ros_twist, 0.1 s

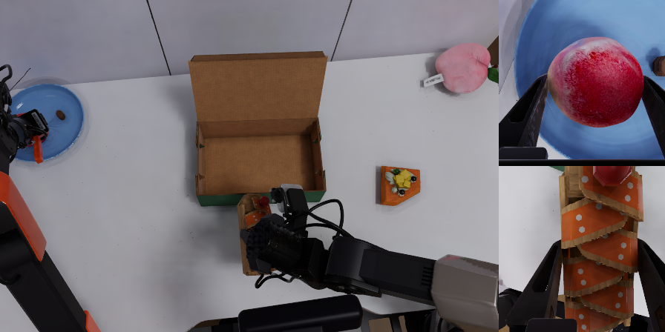R 210 17 129, 46 37 -81, -4 -90 -44, 57. L 516 497 48, 51 23 -83, 41 -91 0, 75. Camera 74 50 870, 34 -4 -94, -11 -99 0

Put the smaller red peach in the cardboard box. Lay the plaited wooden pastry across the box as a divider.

right_twist: {linear: {x: 0.204, y: 0.029, z: 0.013}, angular: {x: -0.08, y: -0.04, z: -0.01}}
right_gripper: {position: 0.046}
left_twist: {linear: {x: 0.000, y: 0.000, z: 0.000}, angular: {x: 0.00, y: 0.00, z: 0.00}}
left_gripper: {position: 0.067}
